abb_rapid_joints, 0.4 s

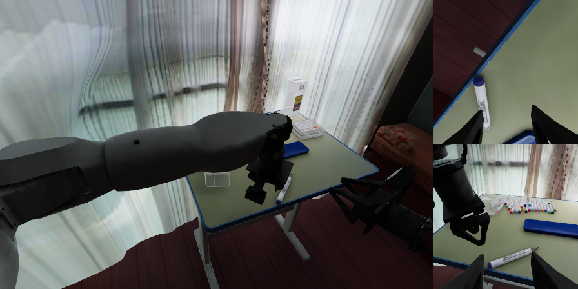R joints 16 -30 -12 135 -35 -32 20, 486 -220 157, 82 56 -9, 57 -82 0, 45. L joints 83 25 -88 -97 -26 -47 75, 570 -81 76, 19 -11 -98, 51 86 0, 46. Torso joints -520. Base. Camera 154 61 536, 80 0 -60, 0 -100 -1
T_ROB_R: MoveAbsJ [15.9,-30.3,-11.6,134.7,-34.5,-32.3,20.4], vmax, fine, tool0;
T_ROB_R: g_MoveTo 45.0;
T_ROB_L: MoveAbsJ [82.9,25.2,-88.3,-97.5,-26.0,-46.7,75.3], vmax, fine, tool0;
T_ROB_L: g_MoveTo 46.5;
Set_torso [-520.0];
Set_base [0.0,0.0,0.0];

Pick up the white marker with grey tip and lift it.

T_ROB_R: g_MoveTo 44.7;
T_ROB_L: MoveAbsJ [83.1,23.1,-89.2,-94.1,-27.7,-46.6,72.9], vmax, fine, tool0;
